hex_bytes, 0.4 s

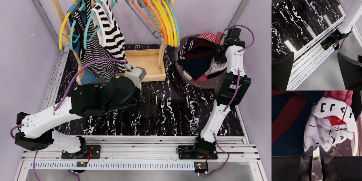R 473 807 676, 12 85 52, 97 1 -24, 13. L 29 600 293, 70 56 46, 71 -42 -56, 88. Camera 950, -1 86 51, 100 1 0

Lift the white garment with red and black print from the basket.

90C82561580F8EE7DEFFF800800800800800800000
